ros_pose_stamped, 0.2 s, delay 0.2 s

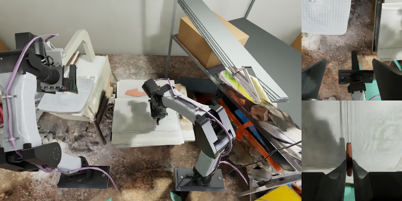R 272 -66 50, 21 4 -98, 14 -99 -1, 11. L 273 317 283, 46 0 -89, 3 -100 1, 87. Camera -91 -28 811, 53 0 -85, 2 -100 1
right_pose: {position: {x: 0.2716, y: -0.0658, z: 0.0498}, orientation: {x: -0.992, y: -0.067, z: -0.107, w: 0.012}}
right_gripper: {position: 0.0107}
left_pose: {position: {x: 0.2735, y: 0.3169, z: 0.2829}, orientation: {x: 0.972, y: 0.015, z: 0.237, w: 0.004}}
left_gripper: {position: 0.0870}

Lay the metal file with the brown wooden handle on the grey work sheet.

right_pose: {position: {x: 0.2688, y: -0.0755, z: 0.0389}, orientation: {x: -0.993, y: 0.000, z: -0.119, w: 0.000}}
right_gripper: {position: 0.0000}
left_pose: {position: {x: 0.2735, y: 0.3169, z: 0.2830}, orientation: {x: 0.971, y: 0.015, z: 0.237, w: 0.004}}
